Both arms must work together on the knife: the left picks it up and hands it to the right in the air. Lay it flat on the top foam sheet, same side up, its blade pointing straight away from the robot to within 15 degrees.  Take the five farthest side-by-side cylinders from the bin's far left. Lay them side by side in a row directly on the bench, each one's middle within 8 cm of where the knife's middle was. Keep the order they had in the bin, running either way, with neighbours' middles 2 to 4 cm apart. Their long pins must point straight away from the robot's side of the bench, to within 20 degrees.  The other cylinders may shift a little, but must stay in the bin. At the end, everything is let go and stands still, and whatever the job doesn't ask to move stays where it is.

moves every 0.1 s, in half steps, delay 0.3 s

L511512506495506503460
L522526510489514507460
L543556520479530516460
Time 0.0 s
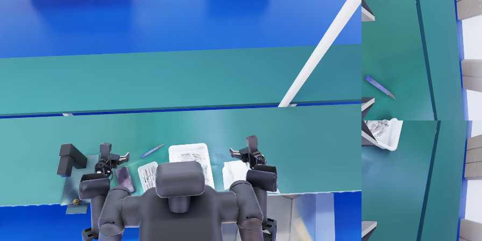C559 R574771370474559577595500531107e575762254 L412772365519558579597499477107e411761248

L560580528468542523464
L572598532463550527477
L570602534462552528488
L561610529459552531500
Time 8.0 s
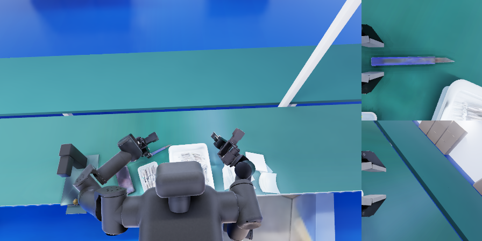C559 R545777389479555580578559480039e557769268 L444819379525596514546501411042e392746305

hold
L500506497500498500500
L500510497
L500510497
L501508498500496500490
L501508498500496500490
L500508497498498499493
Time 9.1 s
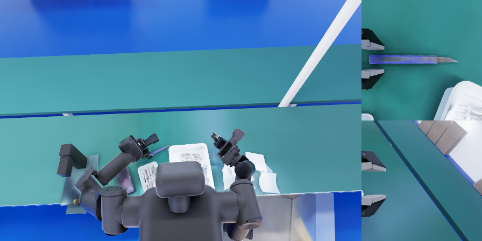C559 R545777389479555580578559480039e557769268 L444822378524596514549500413033e394747304

L500510500
L499510502
L500510500
L500510500
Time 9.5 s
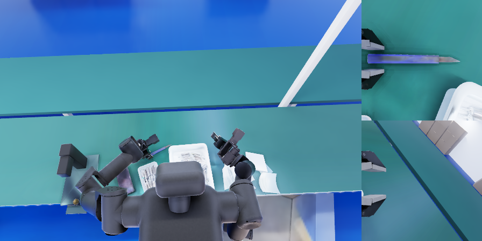C559 R545777389479555580578559480039e557769268 L444824378524596514549500413033e394748304

L500500500
L500500500
L500498500
hold
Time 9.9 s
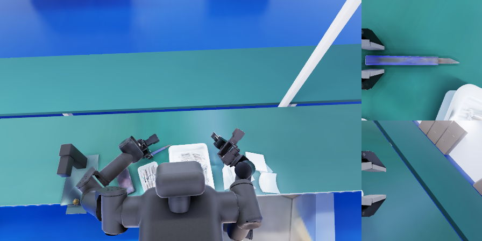C559 R545777389479555580578559480039e557769268 L445825379525596515549501413033e395748304

hold
hold
L500500500501500498468
L500500500501500498468
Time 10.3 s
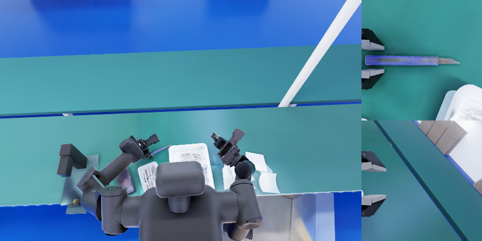C559 R545777389479555580578559480039e557769268 L445825379524596514549501413033e395748304

L498500499500500500480
L497502497500500500485
L498502499500500500485
L498502499500500500485
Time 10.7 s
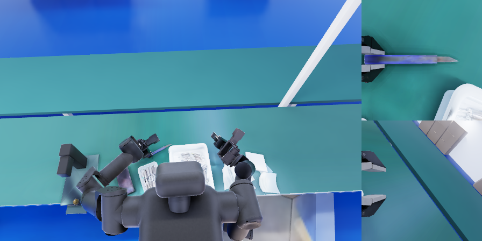C559 R545777389479555580578559480039e556769268 L445824379525596515549501413016e394748304

R496504499497502503500 L498482499
R493506499496504505500 L498462499
R480512499488508511500e507500501 L503424505
R470518499482512519500e507500503 L504398508
R458526497476514524500 L516390513509504502490
R453528495473518527500 L528394513512506504490
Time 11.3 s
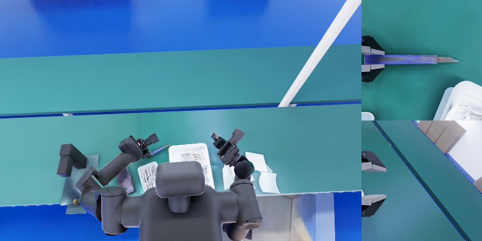C559 R544778389479557579575562475039e556769269 L444818377524596513550499413016e393746305

R446526497472520531500e498500509 L562430512519514508490
R444530496472520531500e502500510 L586462515530518511490
R447532496470518530500 L612486508531524512490
R445530494470518530500 L618492510536526513490
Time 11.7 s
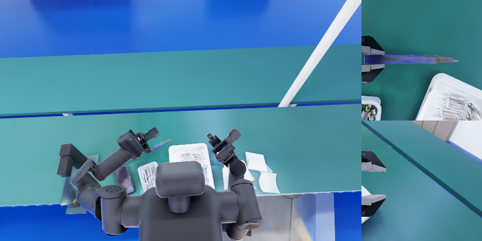C559 R536782388477567571556568453039e554769270 L449799380520596521547509412016e393743310

R446528497470520530500e498502519 L621496510537526512490
R444528496470520530500e502500520 L619498506537524512490
R454524496476516524500 L610498507534522509490
R463520495481512521500 L603500506531522507490
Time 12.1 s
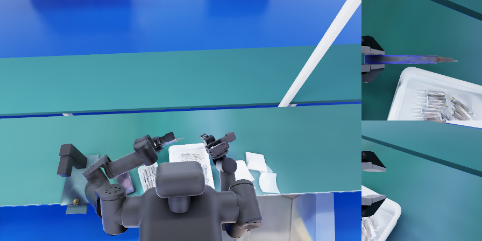C559 R526788387472575560532566432039e552770273 L470798383516590542530536412016e403746316

R473514496486508514500e511500512 L572498507522516505490
R483512496491506508500e522500510 L547498502513510503490
R491506498 L522496505507504501490
R496506499 L512498502
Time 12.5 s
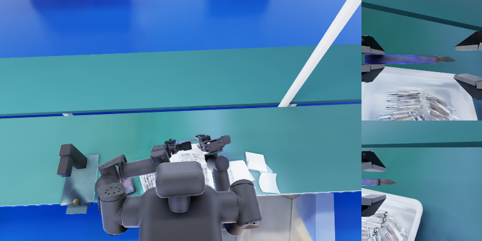C559 R519792387465578552515559421039e552770276 L489798384518580557516555418016e413749319

R498504499 L503496503
R500504497 L503496503
R500504497 L503496503
L504496501
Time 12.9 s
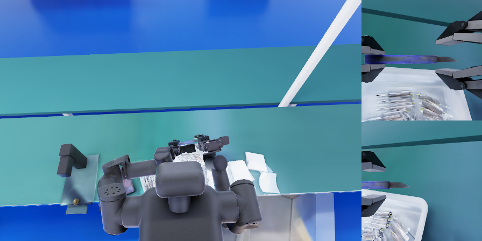C559 R518792387465579551513558420039e554770277 L492797385519578559514558420016e415750320

L502496501
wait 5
R495510509
R490520515
R486524520e527498524
R485524521e536498529
R494514513501498498462
R496502505500498500461
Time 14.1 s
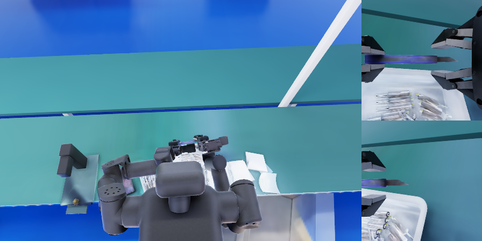C559 R516796389465579551512558419039e555770279 L492797385519578560514558420016e415750320

R499498502500500500474
R499496502500500500485
R499498502500500500485
R500496503500500500485
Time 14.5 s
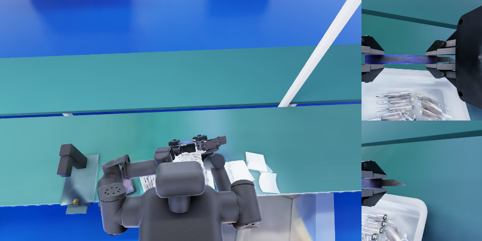C559 R515798390465579551513558419016e559769281 L492797385519578560515558420016e415750320

hold
hold
hold
hold
L501502498500500500517
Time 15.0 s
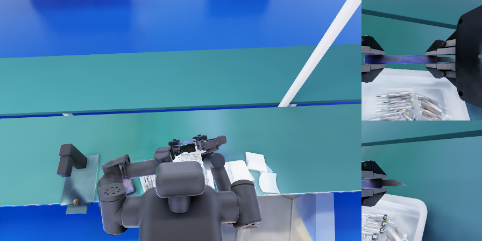C559 R515798390465579550514557419016e558769281 L492797385519578560515558420016e415750320

L501502498500500500517
L501502498500500500514
hold
hold
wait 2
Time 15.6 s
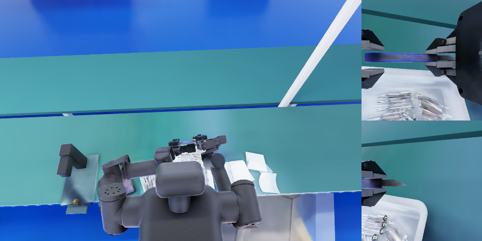C559 R515798391465579551513558419016e559769282 L492797385519578560515558420031e415750320

R514502501
R527502504
R550502505e563490508
R560502505498498499490e579486510
R565500493497486495490
R559500481491476495490 L498500499497500500500
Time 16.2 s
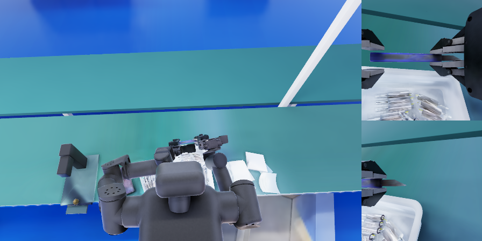C559 R520798391464578550512557419016e564768282 L492797385519578560515558420031e415750320

R576502466483464492490 L498502493487500503500
R588502461480454489490 L498500490479498504500
R605502459480446484490e626424545 L499500489471496505478
R609502454478440480490e621408557 L499506486465494505478
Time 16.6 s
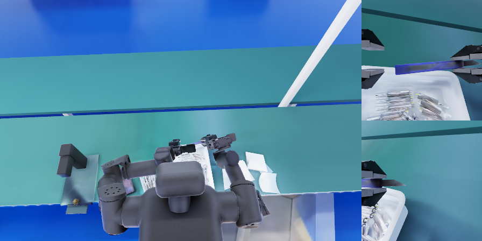C559 R531798386457583537529551419016e581762285 L492798383518581556514554417031e416749322

R614504451479438475490 L498516490462492505485e542510506
R610504450479436475490 L497534482458492507500e544506510
R607506450483436473490e550420559 L498548477458492507500
R607506453487438472490e547412559 L496542486461492507500
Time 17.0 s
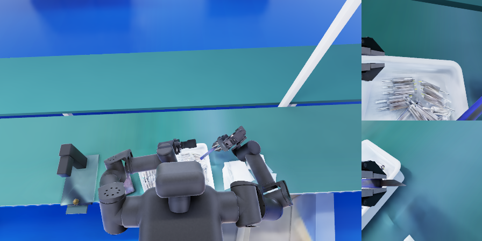C559 R551798375458591504567534433016e601748294 L491799381514593535515533407010e421747326

R605524453488438470490 L498542493468494505500
R598538456493440471490 L498542499476496504500
R575550465496450479490 L498542499486496501500
R560556474497460485490 L499538502494498501500
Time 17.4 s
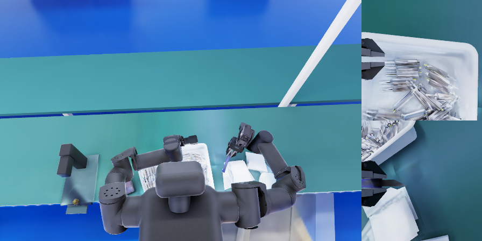C559 R571800364480596479594513470016e609735305 L491809376508599508519507402009e428747328

R531558484496474492490e484502526 L500528497
R515556491498484496490e485502521 L500518497
R511538499500492497490 L501508498
R501528498
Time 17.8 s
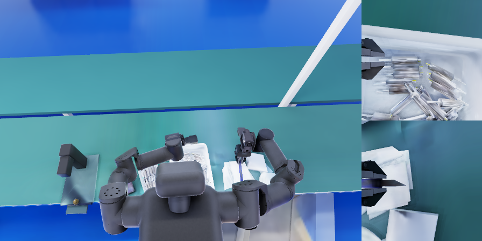C559 R583812358498597474600502499016e607734310 L491817376507600502520501402009e431748328

R500514500
R500504497e506490502
Re509488502
R507500501
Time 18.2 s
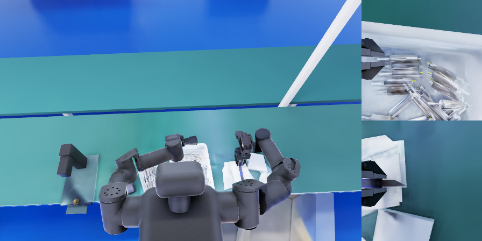C559 R584817358500597474600500503016e605734313 L491818376507600502520501402009e431749327

R504502501
hold
hold
hold
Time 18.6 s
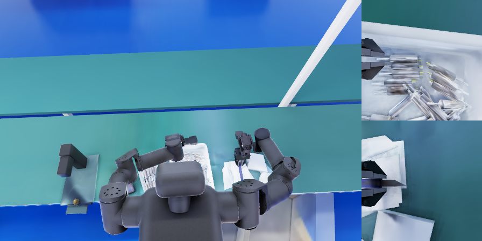C559 R584817358500597474600501503016e605733313 L491818376507600502520501402009e431749327

R501504498
R501510498
R498510499
R498510499e506488505
R500510500e508484506
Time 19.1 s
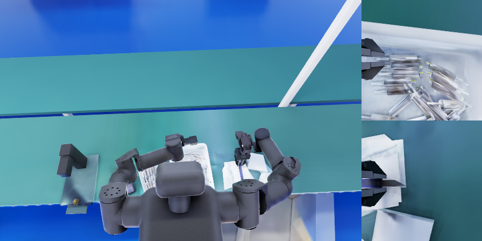C559 R585818358501597474600500503016e605733314 L491818376507600502520501402009e431749327

R506506502
R500506500
R500510500
R498508499
